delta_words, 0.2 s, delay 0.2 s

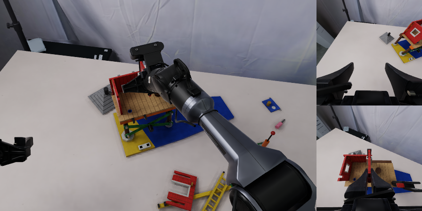R -30 501 477, -25 70 67, 94 0 35, 6. L -360 519 289, -1 70 71, 100 1 0, 87. Camera 734, 0 79 61, 100 0 0

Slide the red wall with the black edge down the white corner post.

R right 1 down 15 near 1 tipnear 1 tipright 1 close 6 L right 0 open 1
